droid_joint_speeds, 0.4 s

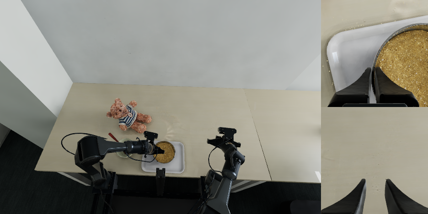R joints -25 40 -27 27 44 -37, 207 -334 192, 68 -3 -73, -7 -100 -2, 25. L joints -65 93 -44 24 31 -72, 170 35 66, 30 -17 -94, -23 -97 10, 4. Camera -179 -21 1050, 56 2 -83, 5 -100 1

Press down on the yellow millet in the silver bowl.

[-0.02, 0.01, -0.01, 0.02, 0.01, -0.03, 0.74, 0.00, 0.00, 0.01, 0.01, -0.01, -0.02, 1.00]
